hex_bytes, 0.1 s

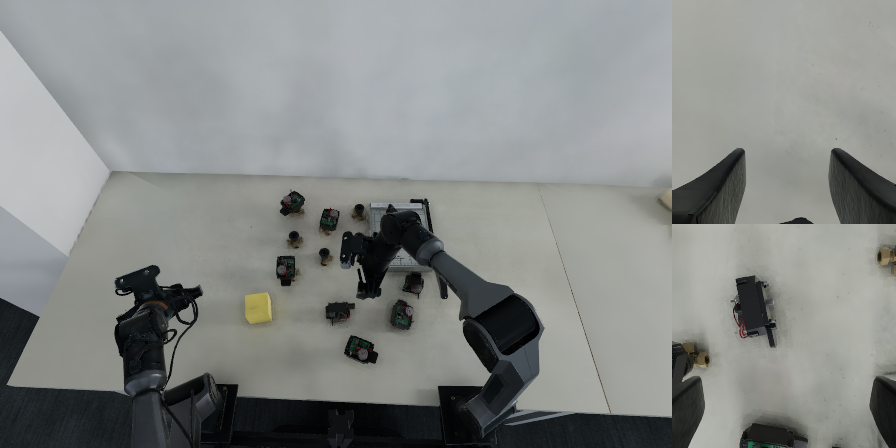R 64 811 371, -27 96 -5, 14 9 99, 92. L -376 766 306, -26 77 59, 92 0 40, 45. Camera 937, 0 84 54, 100 0 0

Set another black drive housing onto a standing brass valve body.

7987E48147E278581B1248008008008008008008AF
